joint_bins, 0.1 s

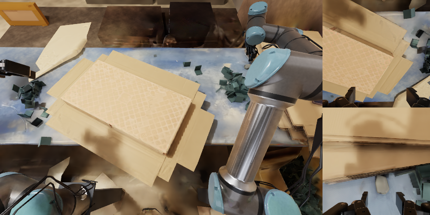R joints 74 -41 59 -114 -111 -107, 799 -571 94, 0 -37 -93, -100 1 0, 51. L joints 72 -126 113 -102 -82 -15, 368 431 409, 45 0 -89, 3 100 1, 88. Camera 69 -3 758, 47 0 -88, 0 -100 1

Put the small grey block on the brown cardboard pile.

127 128 131 124 128 123 150 128 128 128 128 128 128 255
